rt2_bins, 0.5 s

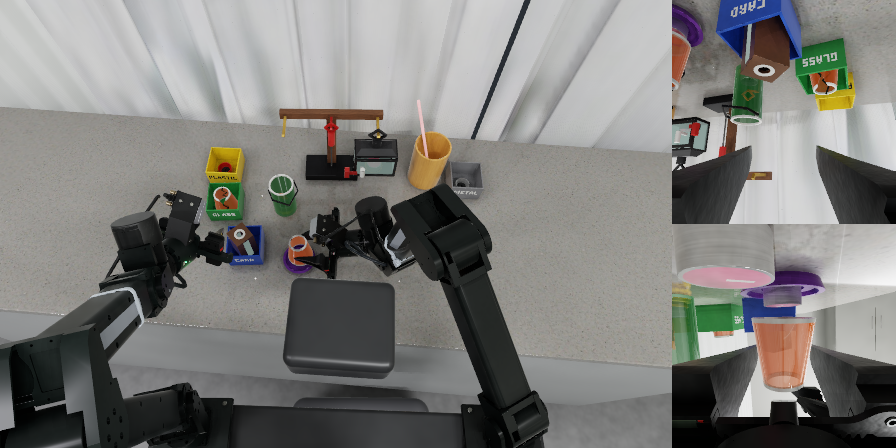R 354 97 63, 2 95 -32, -100 4 5, 48. L 337 265 185, 74 -23 -64, 30 95 0, 49. Camera -17 17 920, 45 1 -89, 2 -100 0

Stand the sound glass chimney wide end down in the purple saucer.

0 128 128 128 129 128 129 141 128 128 128 128 128 128 103
